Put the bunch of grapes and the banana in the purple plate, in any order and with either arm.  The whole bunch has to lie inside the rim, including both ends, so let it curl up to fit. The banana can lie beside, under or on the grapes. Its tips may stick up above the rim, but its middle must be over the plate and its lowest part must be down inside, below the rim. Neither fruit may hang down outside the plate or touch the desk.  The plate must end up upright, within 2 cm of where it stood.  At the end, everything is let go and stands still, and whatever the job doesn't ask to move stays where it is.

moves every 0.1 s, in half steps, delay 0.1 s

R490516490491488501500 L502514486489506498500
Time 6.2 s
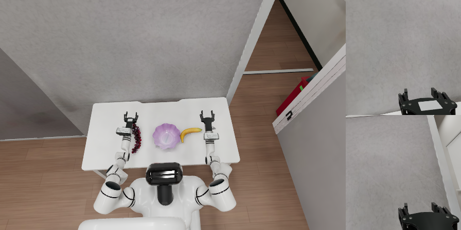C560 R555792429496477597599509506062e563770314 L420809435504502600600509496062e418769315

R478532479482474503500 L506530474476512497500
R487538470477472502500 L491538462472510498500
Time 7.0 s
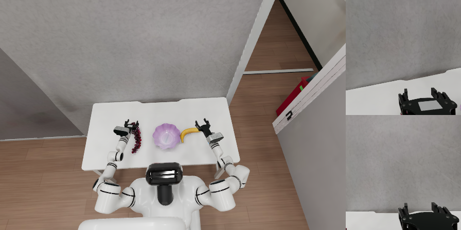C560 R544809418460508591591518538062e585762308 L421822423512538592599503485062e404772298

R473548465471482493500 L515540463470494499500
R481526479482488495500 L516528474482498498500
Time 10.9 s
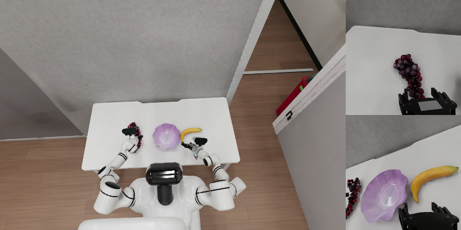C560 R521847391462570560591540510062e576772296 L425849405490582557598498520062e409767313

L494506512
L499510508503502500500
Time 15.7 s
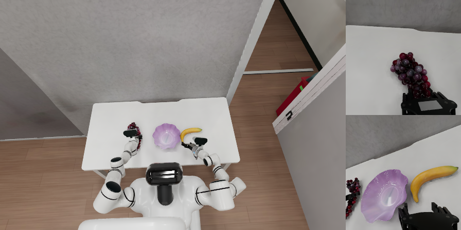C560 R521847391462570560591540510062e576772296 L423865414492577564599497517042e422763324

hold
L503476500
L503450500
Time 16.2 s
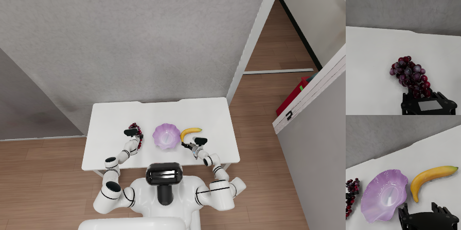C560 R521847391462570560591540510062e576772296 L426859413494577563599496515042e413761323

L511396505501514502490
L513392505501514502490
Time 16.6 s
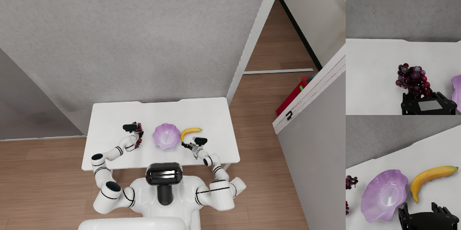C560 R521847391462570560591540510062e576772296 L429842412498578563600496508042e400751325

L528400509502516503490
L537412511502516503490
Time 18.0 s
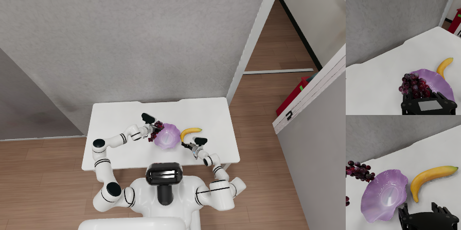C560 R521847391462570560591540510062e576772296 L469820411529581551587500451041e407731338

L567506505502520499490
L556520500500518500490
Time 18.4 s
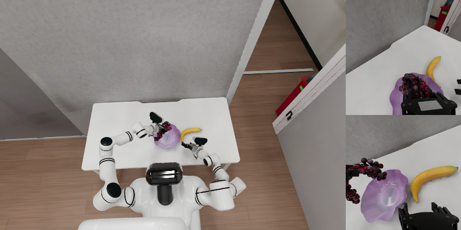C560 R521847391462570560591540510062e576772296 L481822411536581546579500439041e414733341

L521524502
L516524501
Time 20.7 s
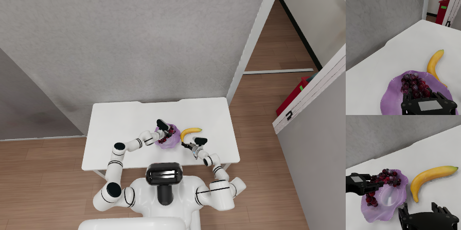C560 R521847391462570560591540510062e576772296 L488840411533578553576512436040e426746338

L508524473509508513490
L507522475508506511490
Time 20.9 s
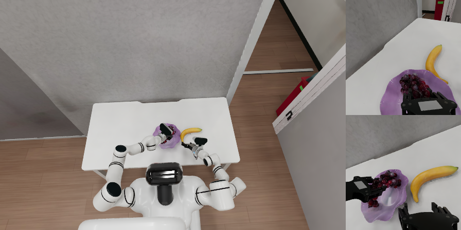C560 R521847391462570560591540510062e576772296 L489843408530577557571521433040e427750336

L500520483513506515490
L504524475512508514490
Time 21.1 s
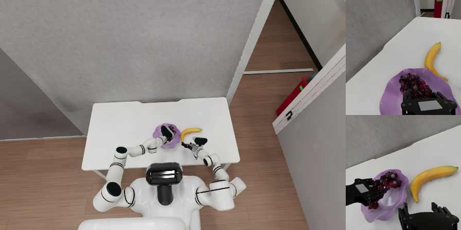C560 R521847391462570560591540510062e576772296 L489844407528575560569528433040e428752334

L505516482505504507490
L501514487505502507490
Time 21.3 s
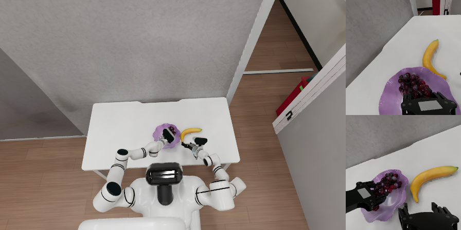C560 R521847391462570560591540510062e576772296 L490846405527574562566533432040e429755332

L499512491509504509490
L500516486507504510490e515504497
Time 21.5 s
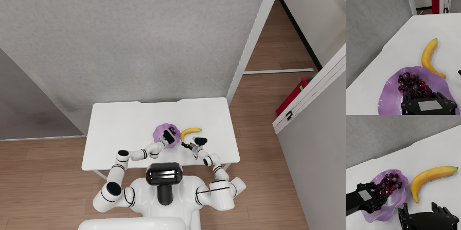C560 R521847391462570560591540510062e576772296 L490846405526573563565535432040e429756332

L500516486506502508490e518498502
L504506495510504510490
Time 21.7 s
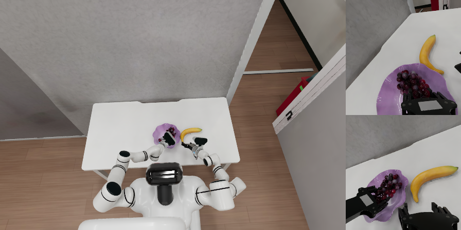C560 R521847391462570560591540510062e576772296 L490849403524573564563539432040e431757331

L504504495507504507490
L504502495
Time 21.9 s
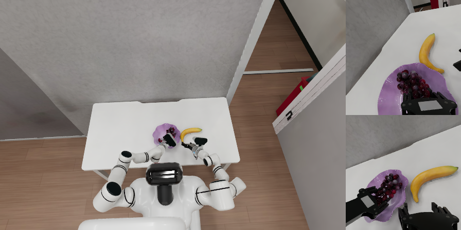C560 R521847391462570560591540510062e576772296 L490850402523571566560544433040e433757331

hold
hold
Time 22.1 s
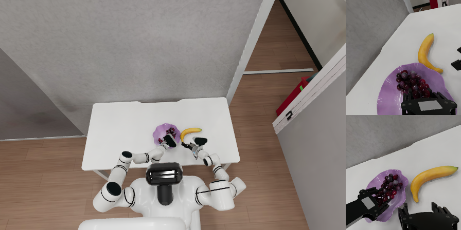C560 R521847391462570560591540510062e576772296 L490850402523571567559544433040e433757330

hold
L500500500500500500520
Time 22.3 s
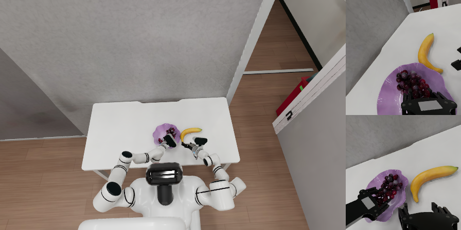C560 R521847391462570560591540510062e576772296 L490850402523571567559544433040e433757330

L500500500500500500520
L500500500500500500516
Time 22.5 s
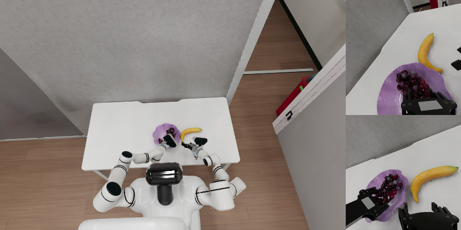C560 R521847391462570560591540510062e576772296 L490850402522571567559544433049e433757330

hold
hold
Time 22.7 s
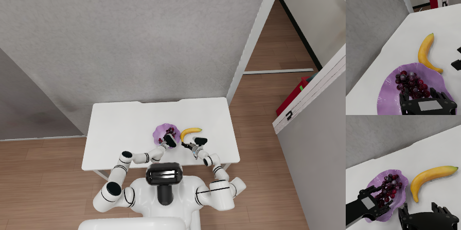C560 R521847391462570560591540510062e576772296 L490850402522571567559544433058e433757330

hold
hold
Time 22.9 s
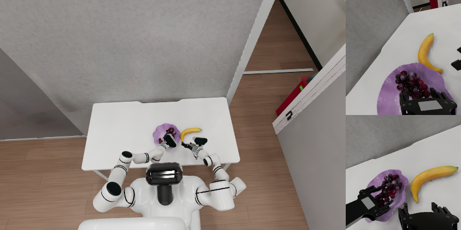C560 R521847391462570560591540510062e576772296 L490850402523571567559544433058e433757330

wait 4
R500506503507496495476 L494484487
R498512504512492489476 L488470472
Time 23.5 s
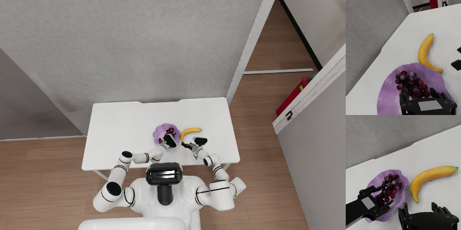C560 R521847391462570561591540511058e576772296 L490849401523571567559544433058e432757331

R496518501512492486486 L478464469
R492518503512492486500 L473464472e466466521
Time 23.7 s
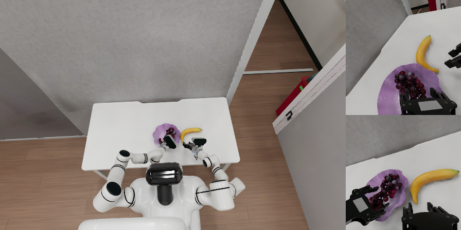C560 R521849392464569563593534516041e575773296 L490846398523571566559544432058e429755332

R491516501512492486500 L464468476e464462522
R492516503512492486500 L459464487498500501500
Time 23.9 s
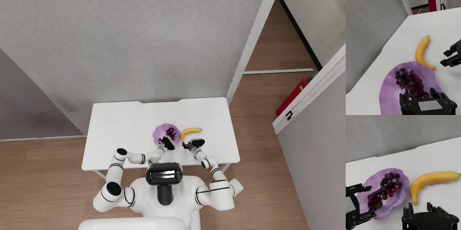C560 R521850393465567565594528521040e572774295 L487843394523571566560543432058e425753334

R492518503512494489500 L439470496489492495500
R494518502512494489500 L425476501483488490500
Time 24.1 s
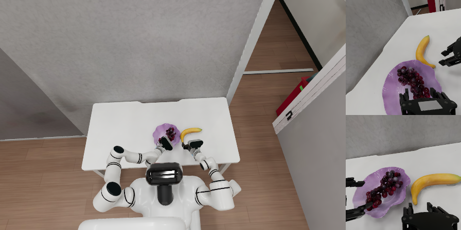C560 R520852393467566568594522525040e570775294 L484840392523573565560541432058e421749335

R497512500507496493500 L444486507490492492500
R496510501505496494500 L444490510491492494500
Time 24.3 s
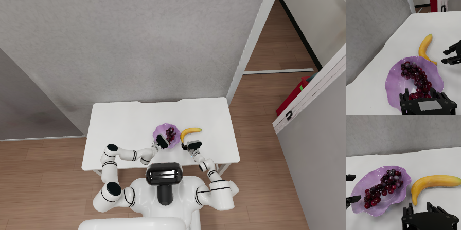C560 R520853393468564569594517528040e567776293 L477838392524575562564535432058e414745336

R498510504510494490500 L436492503484490491500
R496510501509496491500 L434490510488490494500
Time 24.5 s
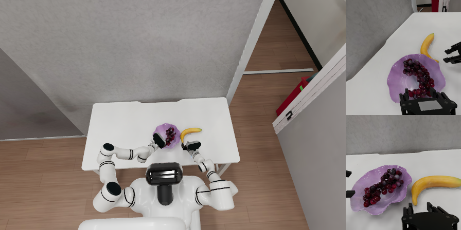C560 R519854394468564570594515529040e567776293 L475837392525577559566532432058e411743336

R496512501505498494500 L431488514488492494500
R494512502505496494500 L429490506484490491500
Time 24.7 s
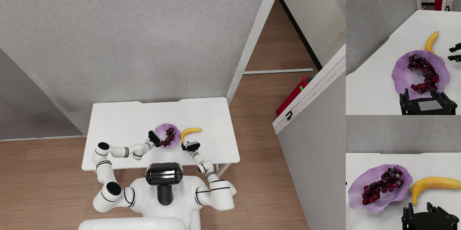C560 R519855394469562572594510532040e564777292 L468836393524579557569527433058e406738336

R495510503504496495500 L431486514488490494500e459460490
R495508506505498497500 L435484516490492492500
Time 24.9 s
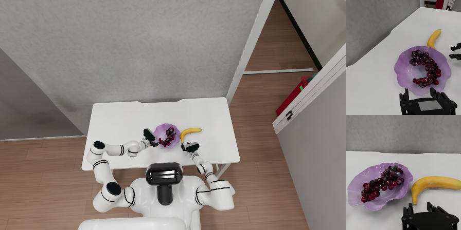C560 R519856394470562573594507533040e562778292 L460836393526582551572519434058e401733335

R493508507507498495500 L434488510486490490500
R492510503505496497500 L434486514488490494500
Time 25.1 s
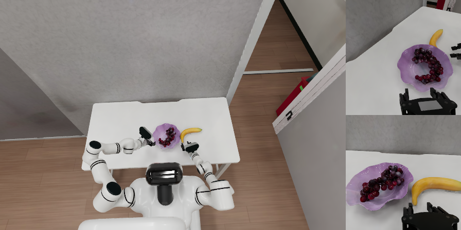C560 R519857395470561574594505534040e561778292 L454835392527584547575512435058e398728334

R492504503 L468480520497494495500
R497502502 L477484516499496496500
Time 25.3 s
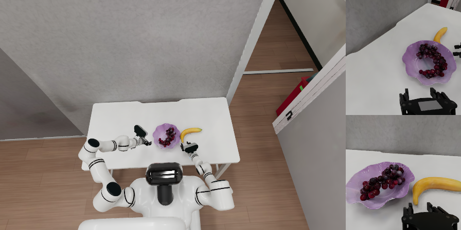C560 R518858395470560574594504535040e560778292 L448834393527585545577508437058e398723335

R498502504500498497500 L475492506497498495500
R498504504 L470490509495496496500
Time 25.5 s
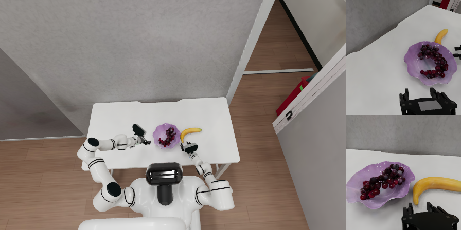C560 R518858395470560574594503535040e560778293 L447834393528585544578507437058e398721335

R496502505503498498500 L480486514
R497502502 L490484517500498497500
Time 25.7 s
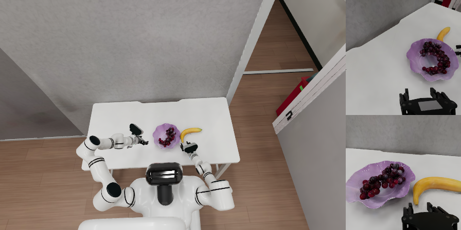C560 R518859395470560574593502536040e559778293 L443834393528586542579504439058e399718336

R496502501 L487492506498498497500
R497500502 L489492508498498497500
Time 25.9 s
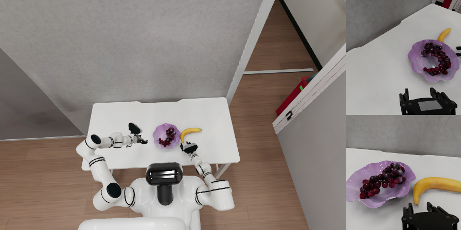C560 R518859395470559575593501536040e559778293 L441833394529586541579503439058e401715337

R498500504502500499500 L492490510
R498500504503498498500 L492492510499500498500
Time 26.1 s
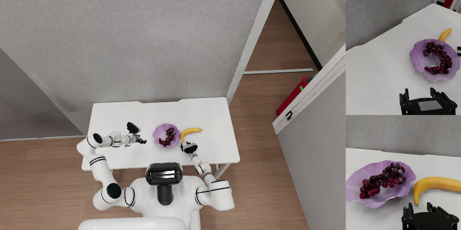C560 R518859396470559575593501536040e558778294 L439833394529587541580501440058e403714338

R497500502 L495496503e517490507
L507494507
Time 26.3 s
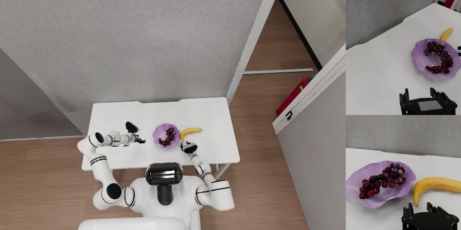C560 R518859396470559575593501536040e558778294 L438833394529587540581500441058e404713339

L508498501
hold
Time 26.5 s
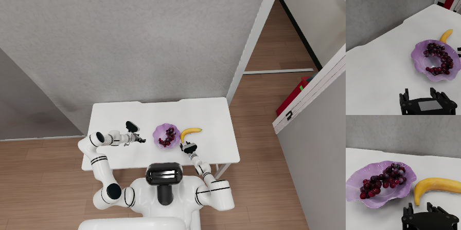C560 R517859396470559575593501537040e558778294 L438832395529587540580501440058e405712339

hold
hold
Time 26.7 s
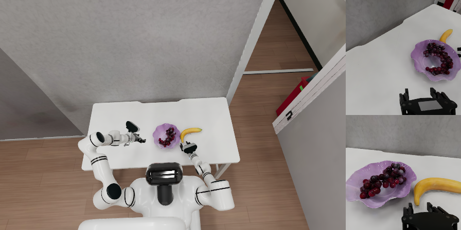C560 R517859396470559575593500537040e558778294 L438832395529587540580501440058e405712339

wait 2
R498504504
R496506508
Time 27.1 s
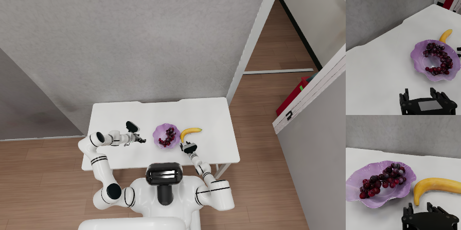C560 R517859396470559575593500537040e558778294 L439832395530587540580500440058e405712339

R491506509
R491506511
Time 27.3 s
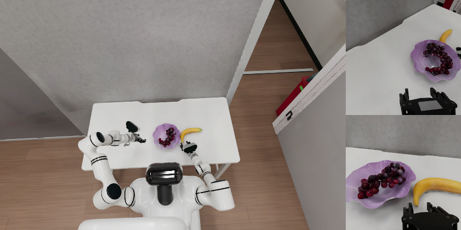C560 R517860397470559575593500537040e557778296 L439832395530587540580500440058e405712339

R491506511
R491504509
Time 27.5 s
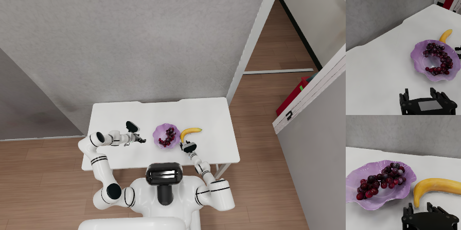C560 R517861398470559575593499537040e556778297 L439832395530587540580500440058e405712339

R491504509
R492506510
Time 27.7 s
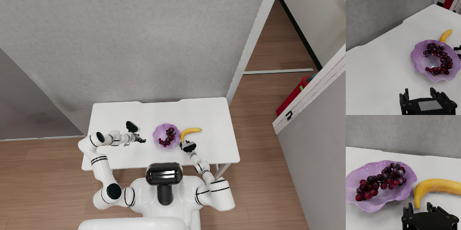C560 R516861399470559575593499537040e555778299 L439832395530587540580500440058e405712339

R493506507
R491506509
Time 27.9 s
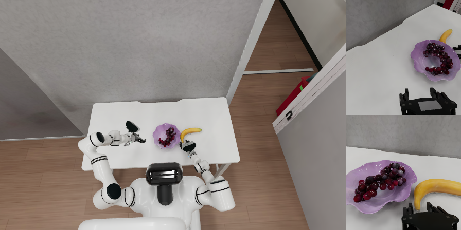C560 R516862400470559575593499537040e554777301 L439832395530587540580500440058e405712339

R492506510
R493504507
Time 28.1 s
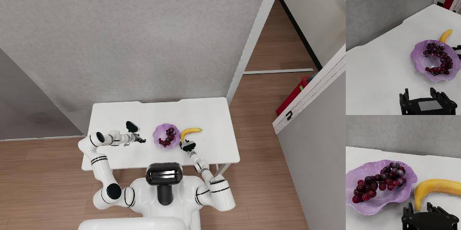C560 R516863401470559575593499537040e554777302 L439832395530587540580500440058e405712339

R493504507
R492506510
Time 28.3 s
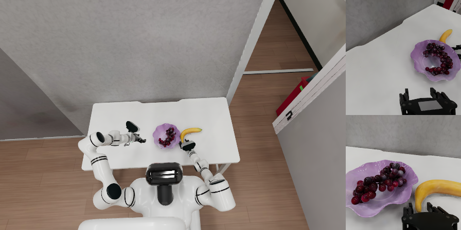C560 R515863402470559575593499537040e553777303 L439832395530587540580500440058e405712339

R492502506
R494500502
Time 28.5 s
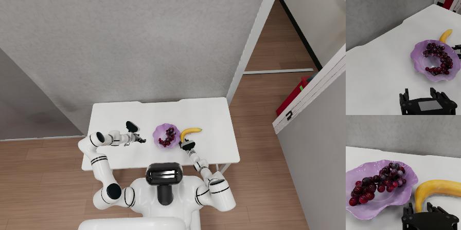C560 R515863403470559575593499537040e552776306 L439832395530587540580500440058e405712339

hold
hold
